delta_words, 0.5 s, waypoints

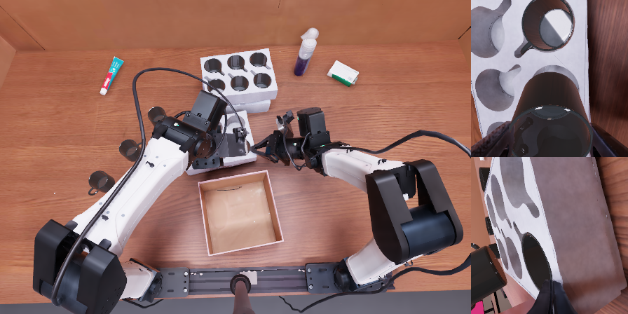R 57 728 280, -83 52 19, 52 85 -9, 0. L -59 664 258, 14 95 29, 9 28 -95, 50. Camera 795, 0 94 33, 100 0 0

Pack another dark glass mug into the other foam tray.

R right 3 down 12 near 7 tipnear 2 tipright 1 L right 2 down 2 away 4 tipnear 1 tipleft 1 close 13
